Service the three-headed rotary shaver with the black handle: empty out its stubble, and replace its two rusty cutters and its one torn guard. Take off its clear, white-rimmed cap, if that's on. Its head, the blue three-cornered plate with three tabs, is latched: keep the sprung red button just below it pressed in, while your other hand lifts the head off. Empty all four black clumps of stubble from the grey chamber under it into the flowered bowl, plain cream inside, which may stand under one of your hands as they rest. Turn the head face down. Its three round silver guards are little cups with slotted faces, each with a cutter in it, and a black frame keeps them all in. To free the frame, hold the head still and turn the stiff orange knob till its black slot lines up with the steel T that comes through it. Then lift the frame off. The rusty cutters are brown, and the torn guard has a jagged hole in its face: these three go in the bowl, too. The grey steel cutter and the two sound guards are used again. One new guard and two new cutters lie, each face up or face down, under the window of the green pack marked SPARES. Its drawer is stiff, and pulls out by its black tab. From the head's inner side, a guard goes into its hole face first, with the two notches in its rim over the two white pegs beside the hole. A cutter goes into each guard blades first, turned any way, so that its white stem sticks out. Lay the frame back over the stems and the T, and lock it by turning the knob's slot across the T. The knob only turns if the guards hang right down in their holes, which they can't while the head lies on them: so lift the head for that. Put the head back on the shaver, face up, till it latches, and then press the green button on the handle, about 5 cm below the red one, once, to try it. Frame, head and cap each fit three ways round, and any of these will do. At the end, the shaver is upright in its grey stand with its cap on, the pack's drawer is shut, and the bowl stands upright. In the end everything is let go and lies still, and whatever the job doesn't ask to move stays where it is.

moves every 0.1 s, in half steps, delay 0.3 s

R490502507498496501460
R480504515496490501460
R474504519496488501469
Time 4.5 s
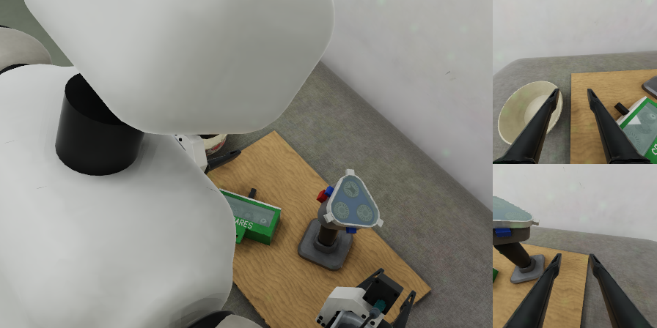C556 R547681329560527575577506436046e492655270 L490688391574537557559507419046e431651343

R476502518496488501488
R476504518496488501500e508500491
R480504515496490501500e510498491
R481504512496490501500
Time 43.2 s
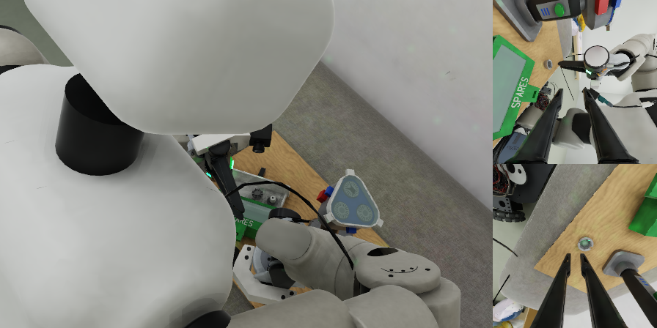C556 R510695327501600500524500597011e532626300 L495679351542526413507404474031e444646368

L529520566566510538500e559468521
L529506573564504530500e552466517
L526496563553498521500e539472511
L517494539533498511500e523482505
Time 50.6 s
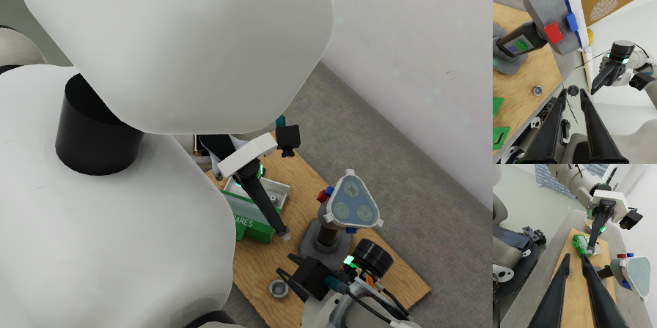C556 R508665326436532570566474571014e539621266 L509670339560526425495407463018e442649362

R506488494512506513500 L493478479481498485490
L495490491489498493490
L498492494494498495490
L498494494494498495490
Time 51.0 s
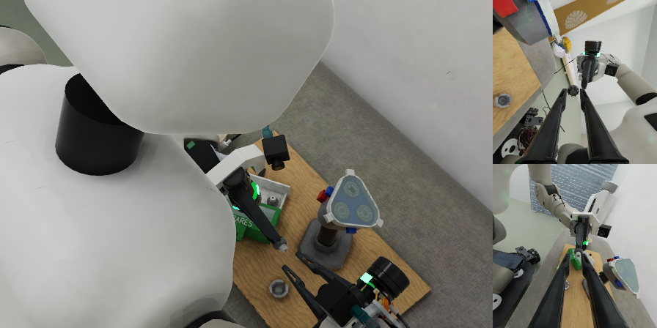C556 R510660325436511576573475564014e538622264 L507665333564505423482404480018e439650358

L499494496494498495490
L499496496
L499496496495500497490
L497496497
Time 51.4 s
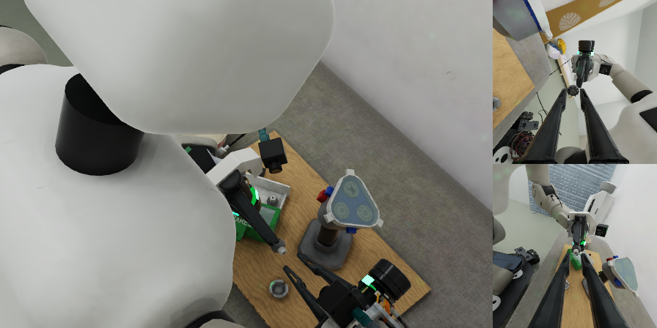C556 R510660325437511577573475563014e538622263 L507663331564499423478404484018e439651356

L497498497495498497490
L497496497
L499496496495500497490
L499496496
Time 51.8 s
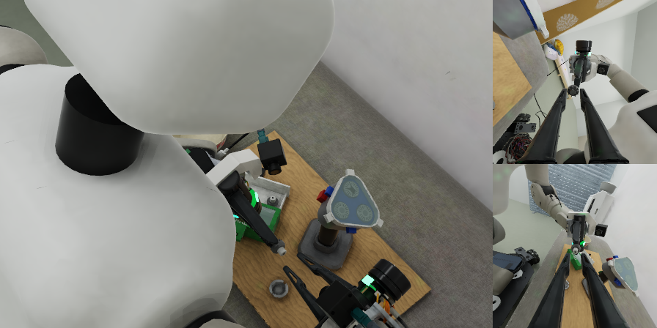C556 R510660325437511577573475563014e538622263 L507662331564495423477404486018e439651356

L499496496497500497490
L499496496
L499496496495498497490
L497496497
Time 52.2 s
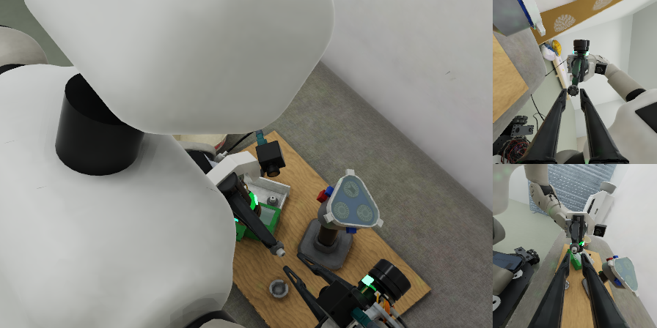C556 R510660325437511577573475563014e538622263 L506662330564493424475404488018e438651355

hold
hold
hold
hold
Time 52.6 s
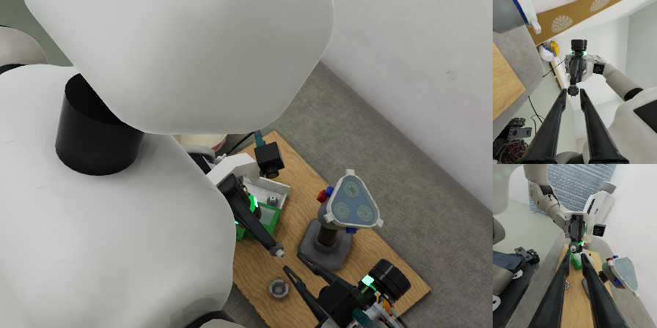C556 R510660325437511577573475563014e538622263 L506661329564490424474404490018e438651354

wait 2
R498500501500504500500
R496502501499508498500
R494502502497510499500
R494500502497510499500
R496500499499508498500
R496500501
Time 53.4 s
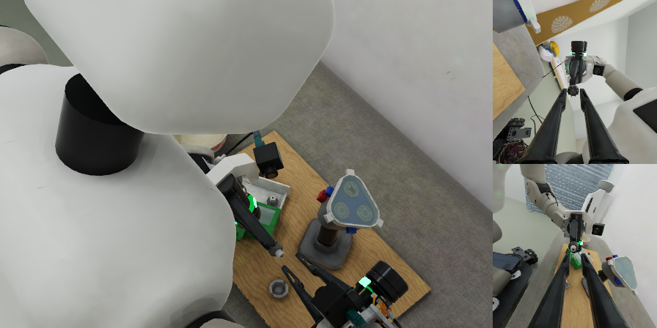C556 R509660325440512579575474561014e538623263 L506661329565490424474404490018e438651354

R497500503
R495500506
R495500506
R495500506
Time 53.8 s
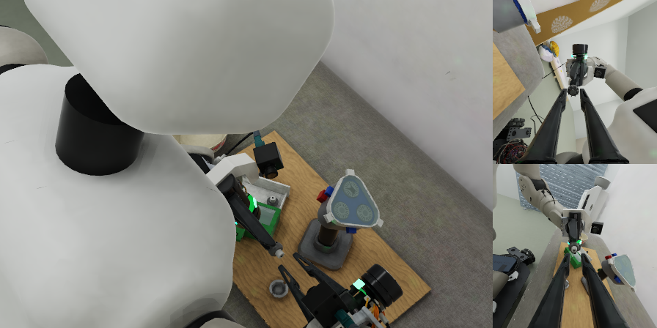C556 R509660325444513582578474557014e538623262 L506661329565490424474404490018e438651354

R495500506
R497500505
R497500505
R495502506
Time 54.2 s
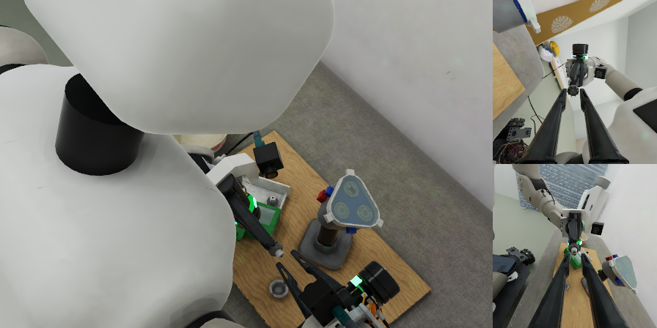C556 R508661326444513582578474557014e538623262 L506661329565490424474404490018e438651354

R495502506
R497500505
R497500505
R495500506
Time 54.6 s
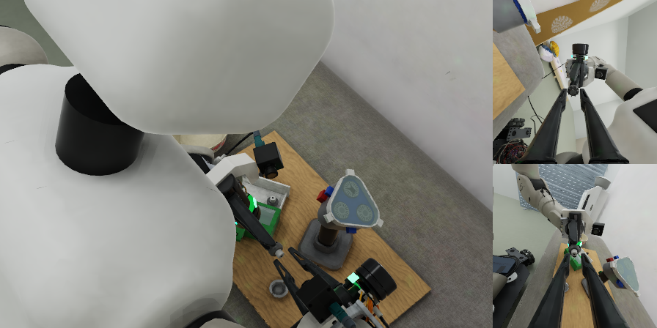C556 R507661327444513582578474557014e538624263 L506661329565490424474404490018e438651354

R495500506
R495500506
R497500503
R500500500
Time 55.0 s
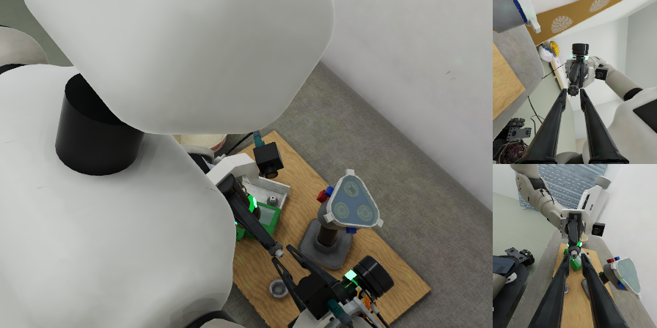C556 R507661328444513582578474557014e538624264 L506661329565490424474404490018e438651354

hold
hold
hold
hold
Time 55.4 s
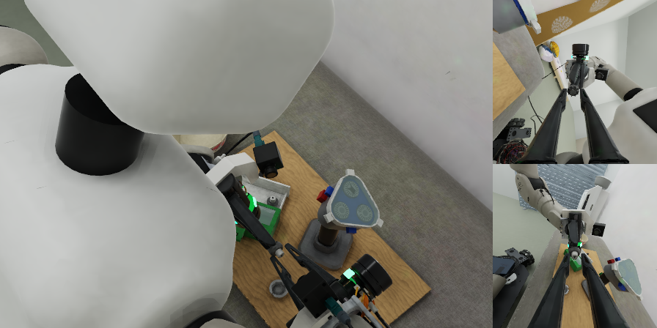C556 R506661328444513582578474557015e538624264 L506661329565490424474404490018e438651354

hold
R500500500500500500486
R500500500500500500486
R500500500500500500492
R500500500500500500492
R500500500500500500492
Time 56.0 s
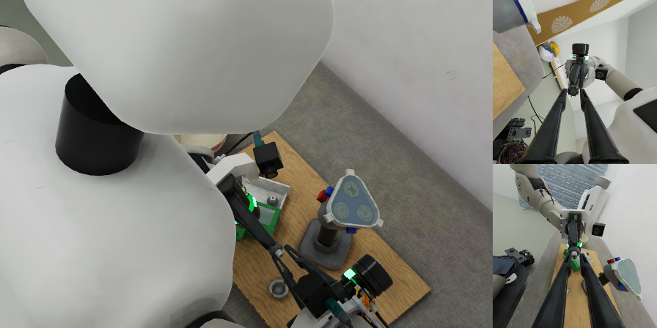C556 R507661328444513582578474557009e538624264 L506661329565490424474404490018e438651354

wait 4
L502500499500500500514
L502500499500500500508
L500500500500500500505
hold
hold
hold
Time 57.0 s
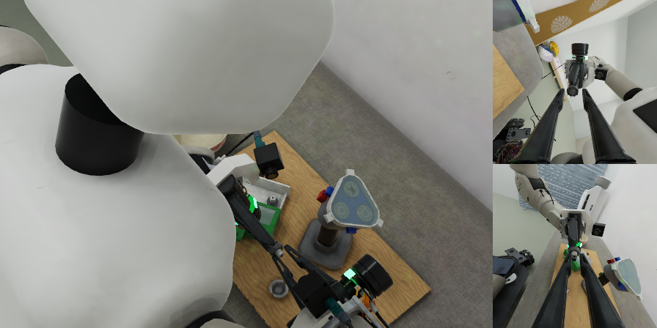C556 R507661328444513582578474557009e538624264 L506661329564489424473404491026e438651354

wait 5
L495502510e496500501
L483504526e487498506
L478506530e483498507
L488502516e490498503
L497500503
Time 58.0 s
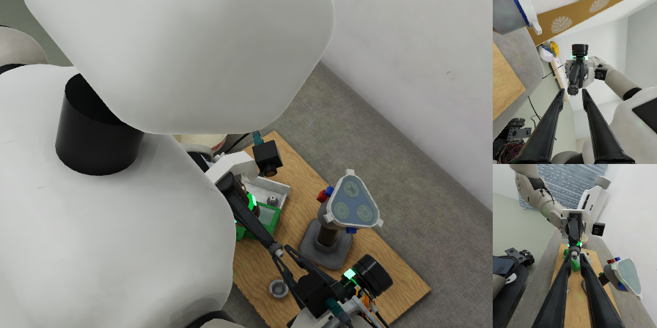C556 R507661328444513582578474557009e538624264 L505661331565489424473404491025e438651355

hold
hold
hold
L493492504
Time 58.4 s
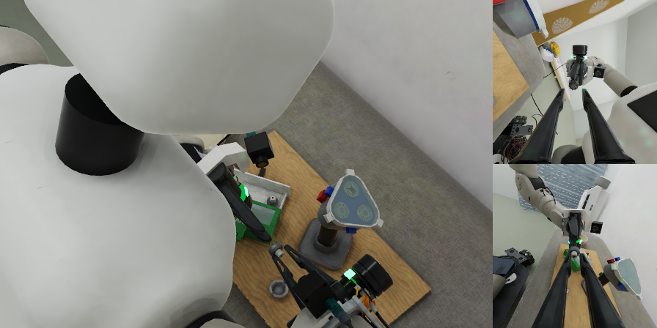C556 R507661328444513582578474557009e538624264 L503662334565490425474404490025e436651356

L489484512
L488482516
L486480517
L486480515
L488482514
L488482516
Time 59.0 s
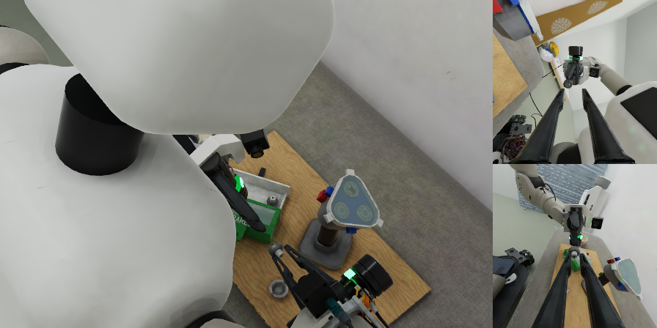C556 R507661328444513582578474557009e538624264 L501658336565489424473404491025e433650357

L488482516
R499502503497500497492 L488482514
R499506504494500495492 L486480515
R498506507492498494492 L486480515
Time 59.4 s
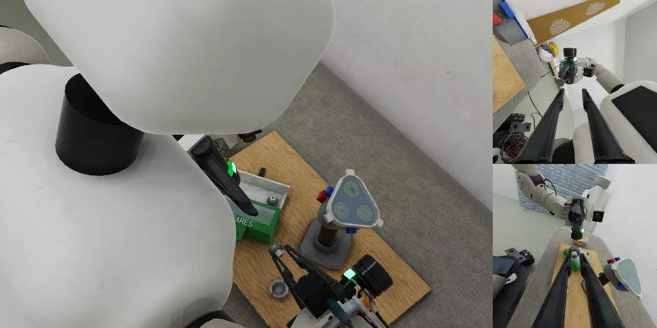C556 R507661328444513582578474557009e538624264 L498654340565489425473404491025e430648360

R498506507492498494492 L488482516
R498504507494498494492 L488482516
R500506506492498494492 L488480514
R500506506492498496492 L486480515
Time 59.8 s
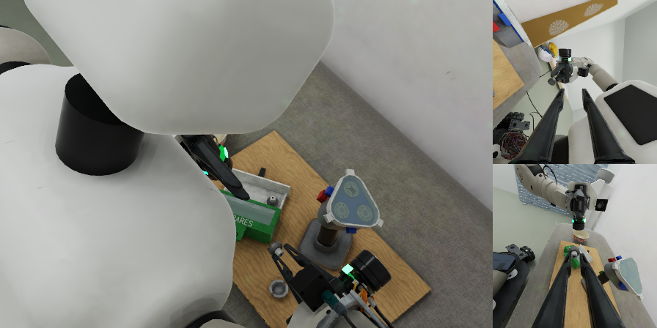C556 R507662329445519581577474558009e538624265 L496650343565489425473404491025e427647362

R497506505494498495492 L488482514
R497506505494498494492 L488482514
R498506507494498494492 L488482516
R500506506494498494492 L488482516
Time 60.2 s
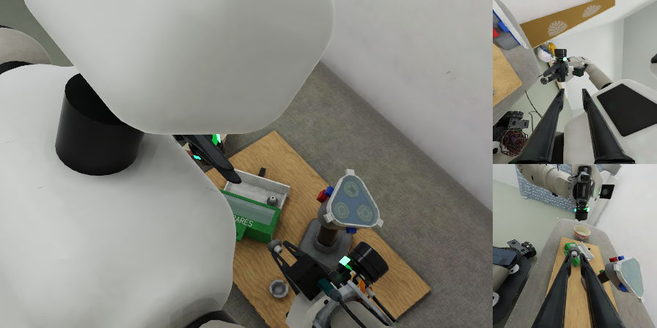C556 R506663331445525579575474561009e539623266 L493646346565489425473404491025e425645364

R499506504492498494492 L488480514
R499506504492498494492 L486480515
R498504507494498494492 L486482517
R498504507494498494492 L488482516
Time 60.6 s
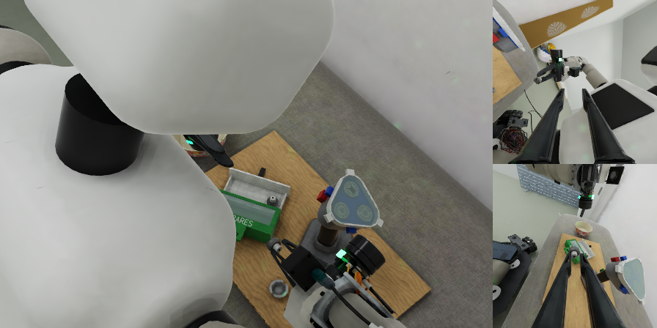C556 R506665332445532577573473563009e539623268 L491642350565489425473404491025e423643366

R497506505494498495492 L488482514
R497512511486496488492 L494490506
R497520518476494478492
R497510511485496486492
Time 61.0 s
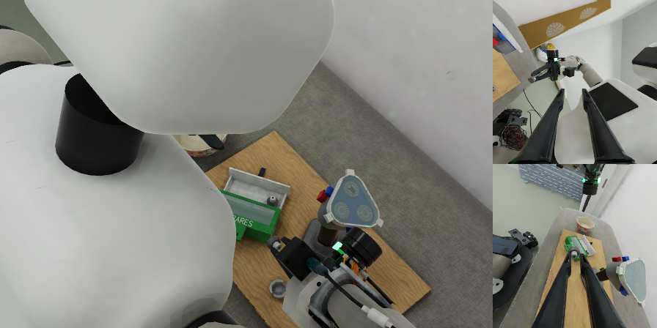C556 R506666333446538575571473565009e540623270 L488637353565489425473404491025e420641369

R495510510485496486492
R495520512476494478492
R494520514474492477492
R493520513474492477492
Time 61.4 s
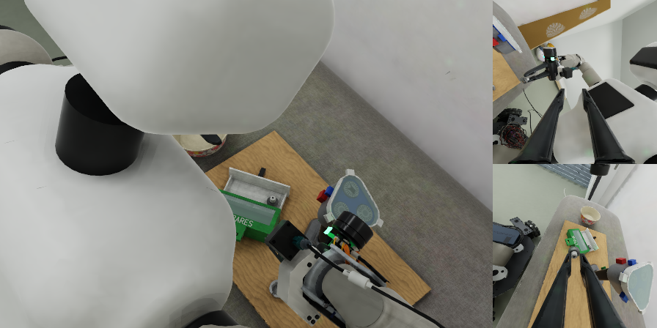C556 R506670336451556567566474571009e540622275 L488637354565490424474404491025e420641369

R491522511476492476492
R490524509476494476492
R493516504485496486492
R493514504488496487492
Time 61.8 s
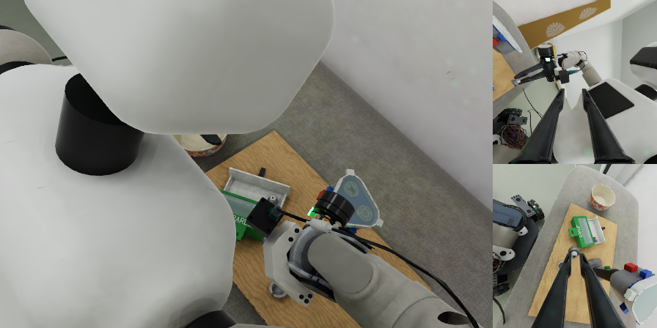C556 R505674338458573553559477578009e540621282 L488637354565490424474404491025e420641369

R495524506482496483492
R492522507483496485492
R494522506485496486492
R494524508483496485492
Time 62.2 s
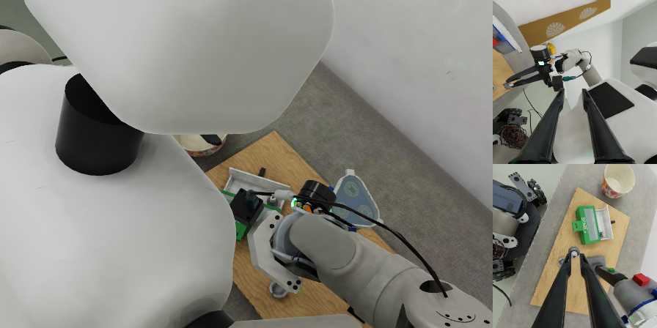C556 R504678339467585542554481582009e538622289 L488637354565490424474404491025e420641369

R494526508483498485492
R495516506491498490492
R497518505489498491492
R500524506483500486492
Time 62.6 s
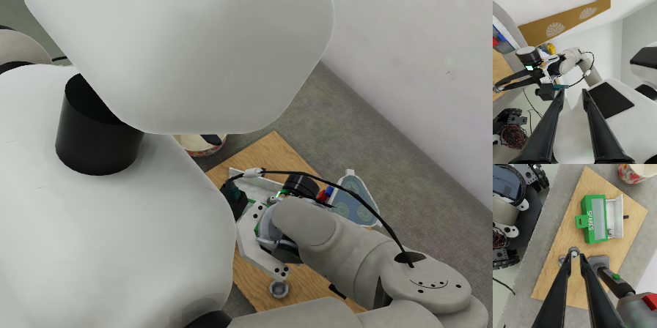C556 R503683340476593530550486585009e535623296 L488637354565490424474404491025e420641369

R499528509481500485492
R497518505487498492492
R497518505488498489492
R502524506483500485492
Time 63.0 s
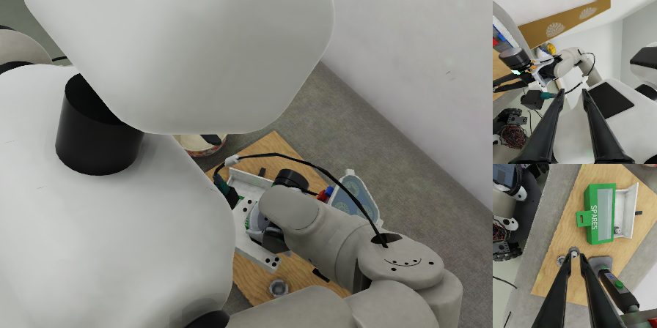C556 R503687342485597520549490587009e531625302 L488637354565490424474404491025e420641369

R498524507481500485492
R499524504486500490492
R499524503491500492492
R500522500494500494492
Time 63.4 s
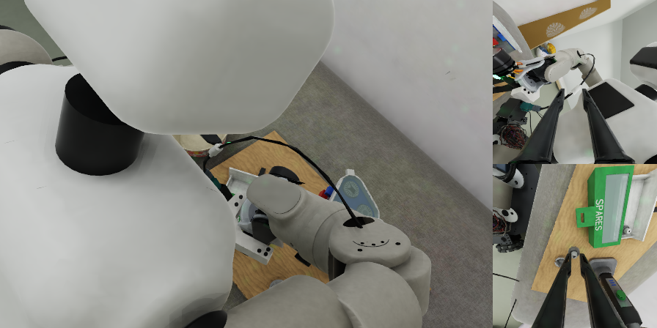C556 R503691343494599508548496588009e526627307 L488637354565490424474404491025e420641369

R500520500494500495492
R500516500494500495492
R498514501
R500514500
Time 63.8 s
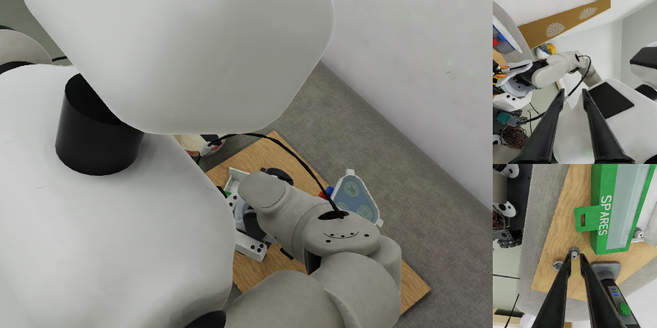C556 R503696343500600502548499588009e520629310 L488637354565490424474404491025e420641369

R499514498
R499508498500500500514
R500502500500500500507
hold
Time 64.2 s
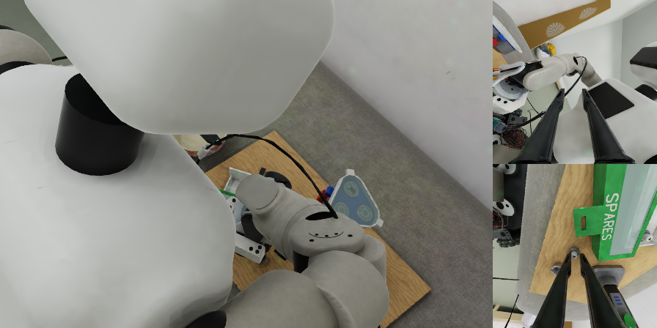C556 R503699344501600500548500588009e517631311 L488637354565490424474404491025e420641369

hold
hold
hold
hold
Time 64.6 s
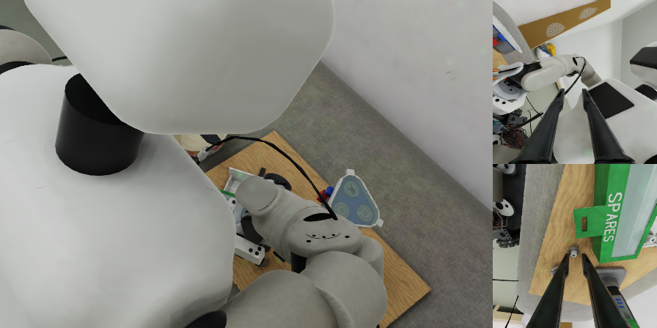C556 R503700343501600500548500588016e517632311 L488637354565490424474404491025e420641369

R500496500
R500490500
R502488499
R502490499e508504491
R500492500e508504491
R499494498
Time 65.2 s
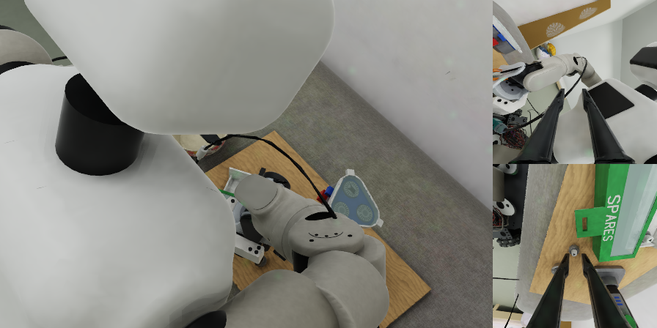C556 R503698343501600500548500588016e518631311 L488637354565490424474404491025e420641369

R502494499
R502494499
R500494500
R500494500
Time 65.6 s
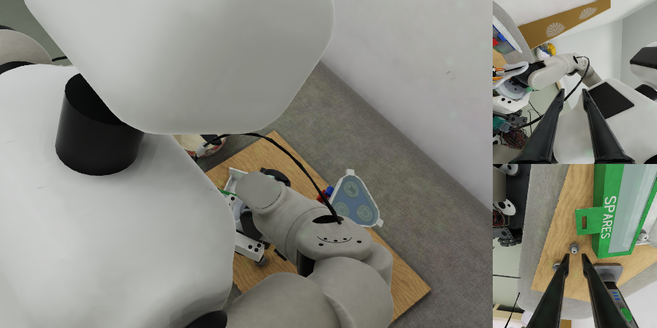C556 R503697343501600500548500588016e519631310 L488637354565490424474404491025e420641369

R502494499
R503494501
R503494501
R500494500
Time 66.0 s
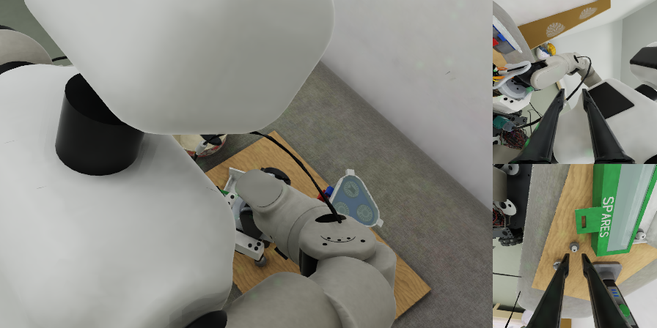C556 R503696343501600500548500588016e520631310 L488637354565490424474404491025e420641369

R502494499
R502494499
R502496499
R500496500
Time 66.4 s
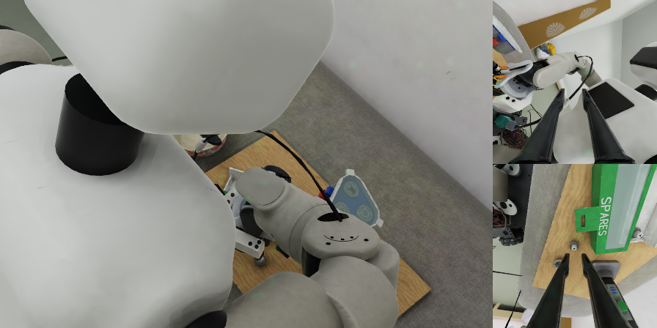C556 R503695343501600500548500588016e520630310 L488637354565490424474404491025e420641369

hold
hold
hold
hold
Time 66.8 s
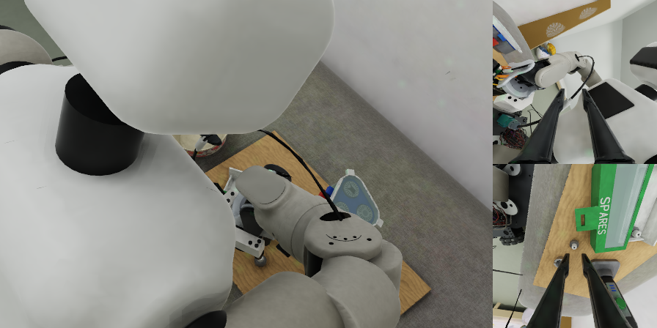C556 R503694343501600500548500588016e522629309 L488637354565490424474404491025e420641369

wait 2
R494490502509510510504
R490480501519518519500
R491476499523522520500
R494474500524522516500
R496474499525524513500
R498474501525526513500
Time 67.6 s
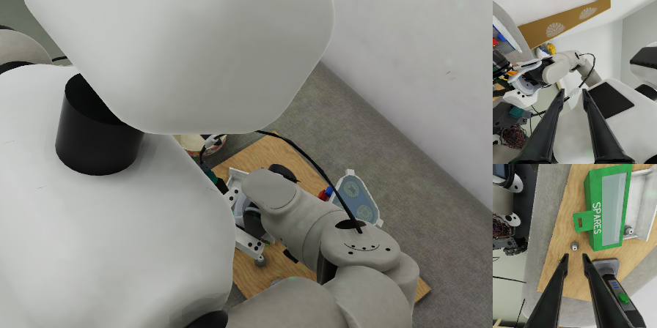C556 R501691344493599509556496583019e525629306 L488637354565490424474404491025e420641369

R501474502525526511500
R502472506524528509500
R506472505519530509500
R508474506517530507500
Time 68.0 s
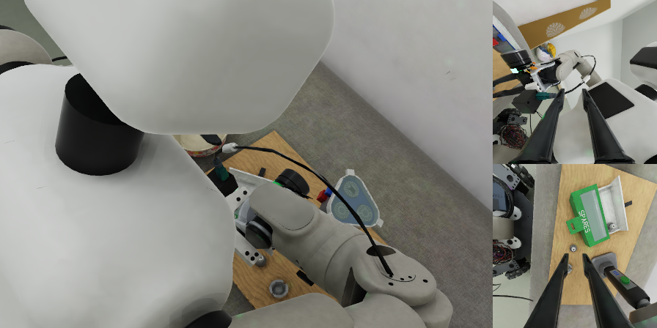C556 R500685344487595530571488569019e531629299 L488637354565490424474404491025e420641369

R510476505517530507500
R511476503518532509500
R510474505516532510500
R506472506516532510500
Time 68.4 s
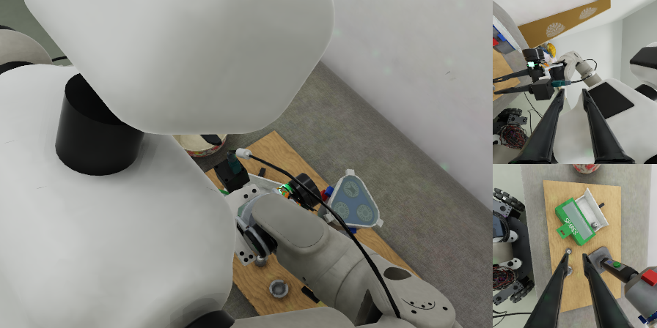C556 R502679346490588546586484549019e533630294 L488637354565490424474404491025e420641369

R504472507516532510500
R504474507514532512500
R508476506512532513500
R509478503511532513500e486528477
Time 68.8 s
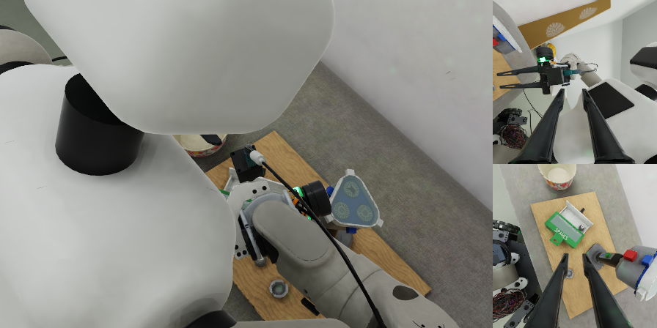C556 R503674348497581558596485525019e534631290 L488637354565490424474404491025e420641369

R509482501511532515500e481534474
R510486499512532517500
R512488498509532516500
R511488496507534517500
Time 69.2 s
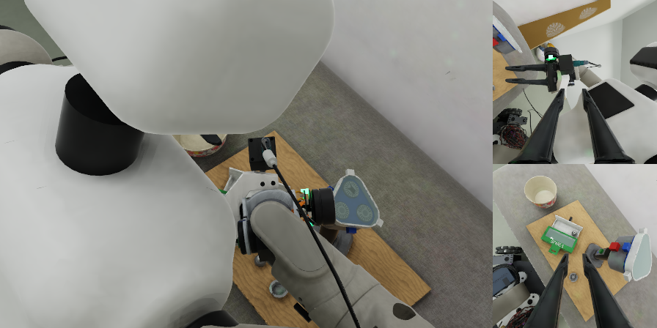C556 R505668349505576565600494500019e532635286 L488637354565490424474404491025e420641369

R511490494507534517500
R511494494506532519500
R512494492506532519500
R513494489506534519500
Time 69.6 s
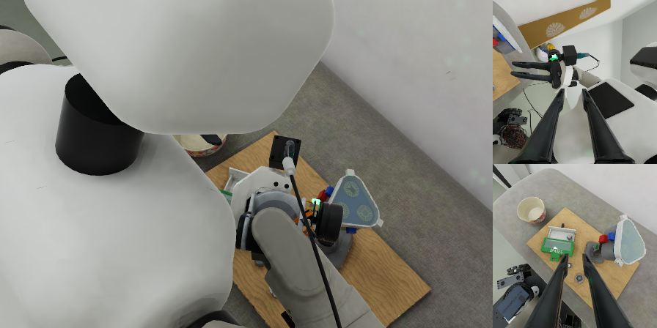C556 R509665349515572568596507472019e526642281 L488637354565490424474404491025e420641369

R513496488504532518500
R513498488503528516500
R508498493504520511500
R508498493503518510500e463514497
